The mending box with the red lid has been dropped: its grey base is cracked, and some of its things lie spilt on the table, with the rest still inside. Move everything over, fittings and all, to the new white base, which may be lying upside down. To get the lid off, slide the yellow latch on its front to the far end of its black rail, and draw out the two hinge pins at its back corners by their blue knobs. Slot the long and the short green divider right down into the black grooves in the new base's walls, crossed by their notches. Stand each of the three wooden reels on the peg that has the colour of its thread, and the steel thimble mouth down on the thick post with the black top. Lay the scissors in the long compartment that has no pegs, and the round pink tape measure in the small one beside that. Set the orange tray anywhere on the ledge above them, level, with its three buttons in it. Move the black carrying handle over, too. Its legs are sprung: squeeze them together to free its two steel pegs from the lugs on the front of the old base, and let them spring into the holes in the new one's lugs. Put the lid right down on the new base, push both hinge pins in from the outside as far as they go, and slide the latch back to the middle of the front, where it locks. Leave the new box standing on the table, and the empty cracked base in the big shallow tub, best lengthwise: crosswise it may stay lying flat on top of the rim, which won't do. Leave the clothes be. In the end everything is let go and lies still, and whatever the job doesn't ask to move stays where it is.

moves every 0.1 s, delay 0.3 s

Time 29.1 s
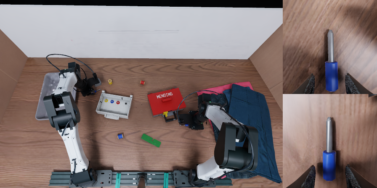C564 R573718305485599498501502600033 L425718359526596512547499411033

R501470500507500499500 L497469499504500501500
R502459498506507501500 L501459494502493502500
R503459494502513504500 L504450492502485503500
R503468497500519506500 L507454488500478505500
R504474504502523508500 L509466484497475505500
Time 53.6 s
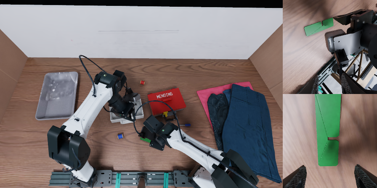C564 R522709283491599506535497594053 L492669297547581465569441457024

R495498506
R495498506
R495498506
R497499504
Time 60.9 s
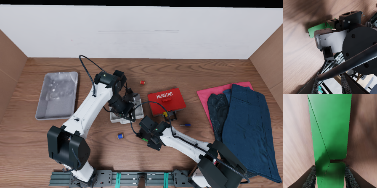C564 R520714283495600504535498594031 L492669297547581465569441457024

R496494504
R496496504
R497497503
R498498501
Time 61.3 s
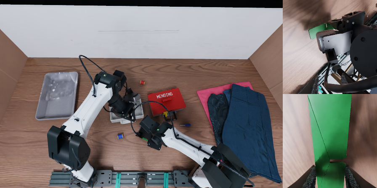C564 R520712284493600506535497593031 L492669297547581465569441457024

hold
hold
hold
hold
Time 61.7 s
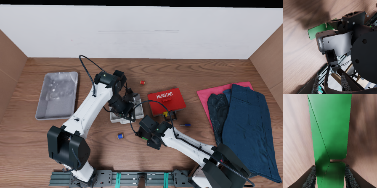C564 R519711284492599507535496593031 L492669297547581465569441457024

hold
R499497502503496503500 L509512496497500499500
R497493504506491505500 L518523492495499499500
R498493504508489505500 L523529490493498499500
R500496503510484504500 L519519490493498499500
R502498502511481504500 L511510493494498499500
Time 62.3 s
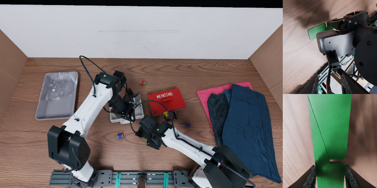C564 R518710285490599509535495594031 L492670297547581465569441458024

R502496503512479504500 L507506498496499499500
R502495503513478504500 L506506499497499499500
R501496503513478504500 L506505499
R502497503513478504500 L505506499
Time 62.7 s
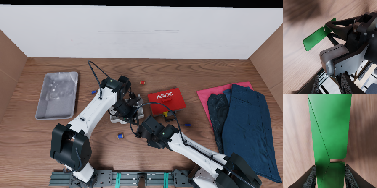C564 R515704288477595522521483596031 L496675294548579462569439461024

R502497504512478504500 L504505499
R500497502512477505500 L503505499
R498498501512476505500 L502505500
R498498500512476505500 L501504500
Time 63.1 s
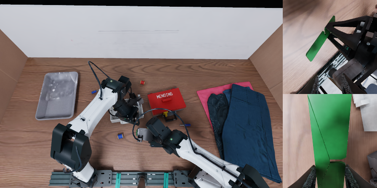C564 R514700291467589532507468595031 L497675294549578462569438462024

R498498499512476505500 L500502500
R497498499512476505500
R496499498511477505500
R496501496510478504500
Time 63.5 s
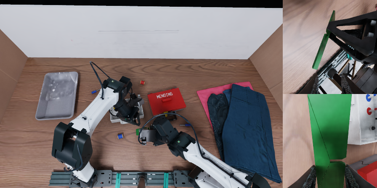C564 R513694294451578539491451586031 L498676294549578461569438463024

R497502495508481504500
R498505493505486502500
R498505494504487502500
R498504495505487503500
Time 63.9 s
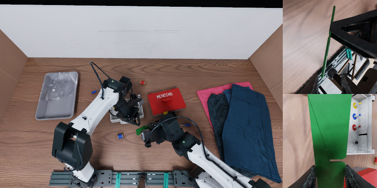C564 R512691296441570540481440577031 L498676294549578461569438463024

R499503497506486504500
R499505495505487503500
R499507494502490502500
R500510493500492501500
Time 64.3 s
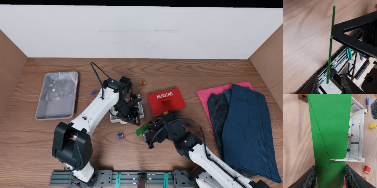C564 R511689296434564539475433570031 L498676294549578461569438463024

R501511493499495500500
R502512494498496499500
R502512494498497499500
R502512494498497499500
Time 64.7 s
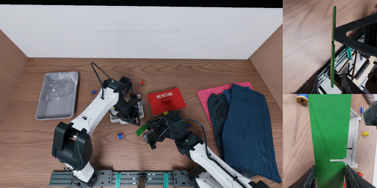C564 R510687297429561537472429564031 L498676294549578461569438463024

R502511496498498500500
R501507498
R500504498
hold
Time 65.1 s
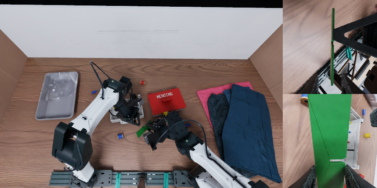C564 R511689295429561535471429564031 L498676294549578461569438463024

hold
hold
hold
L504507496
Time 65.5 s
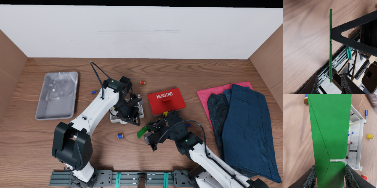C564 R511690295429561534470430565031 L498676294549578461569438463024

L508511493499500499500
L509513489
L508509490497499499500
L505503494498498499500
L505502496
L505502496
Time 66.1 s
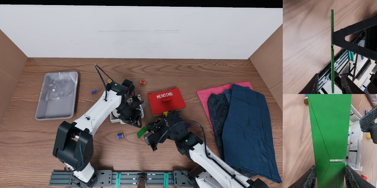C564 R511690295429561534470430565031 L500681292549578460568438462024

L505502495
L505502495
L505502496
L505501496
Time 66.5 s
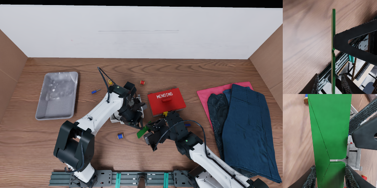C564 R511690295429561534470430565031 L501683291549577460569437463024

L503498497
L502496498
L501495499
L501495499
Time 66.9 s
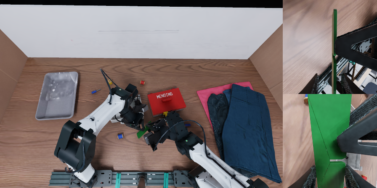C564 R511690295429561534470430565031 L503686290549577459569437464024

L501495499
L501495499
L501495499
L501495500
L500495500
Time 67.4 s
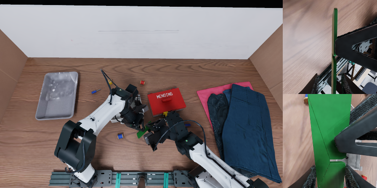C564 R511690295429561534470430565031 L503686289549577459569437465024

L500496500
L500497500
hold
hold
